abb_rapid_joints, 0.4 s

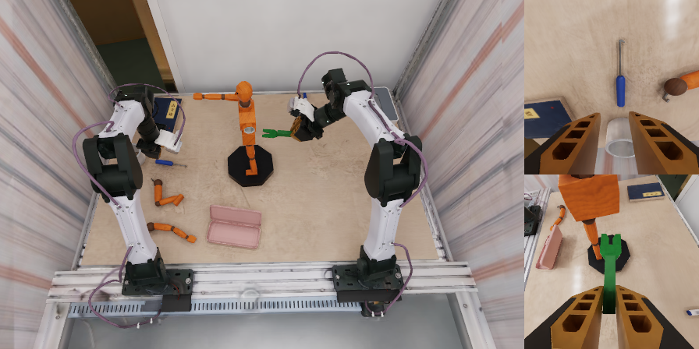R joints 11 115 104 -64 -44 -63, 404 -107 190, 4 71 -70, 99 -13 -8, 14. L joints 6 124 103 -66 0 109, 429 347 75, 5 0 -100, -97 24 -5, 35. Camera -171 4 939, 50 -1 -87, -2 -100 0
T_ROB_R: MoveAbsJ [11.3,115.2,104.0,-63.8,-43.9,-63.3], vmax, fine, tool0;
T_ROB_R: g_MoveTo 13.7;
T_ROB_L: MoveAbsJ [5.7,123.6,103.5,-66.4,-0.1,109.1], vmax, fine, tool0;
T_ROB_L: g_MoveTo 35.2;

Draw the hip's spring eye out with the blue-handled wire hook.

T_ROB_R: MoveAbsJ [11.2,114.9,103.9,-63.5,-43.6,-63.3], vmax, fine, tool0;
T_ROB_R: g_MoveTo 0.0;
T_ROB_L: MoveAbsJ [6.2,123.9,104.5,-69.7,-0.6,110.6], vmax, fine, tool0;
T_ROB_L: g_MoveTo 34.2;
